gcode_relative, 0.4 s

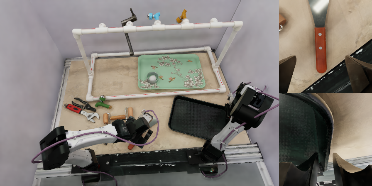R 159 -480 24, -24 2 -97, -34 -94 6, 24. L 118 58 69, 35 -30 -89, -67 -74 -1, 89. Camera -155 42 971, 51 -2 -86, -7 -100 -2

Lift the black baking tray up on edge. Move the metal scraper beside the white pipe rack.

T1 G91 G1 X0.0 Y0.0 Z0.0 A0.0 B0.0 C0.0 S23.9
T2 G91 G1 X13.4 Y-10.9 Z-20.4 A-0.1 B0.2 C0.9 S75.9
